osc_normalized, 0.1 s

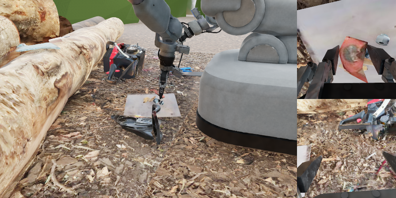R 304 -345 219, 79 19 -58, 25 -97 2, 101. L 244 -63 52, 15 -8 -99, -19 98 -11, 49. Camera -86 1045 444, 31 -89 -34, -94 -33 0

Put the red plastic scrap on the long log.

[0.000, 0.000, 0.000, 0.000, 0.000, 0.000, -1.00, 0.018, 0.008, 0.128, -0.027, 0.024, 0.096, 0.17]
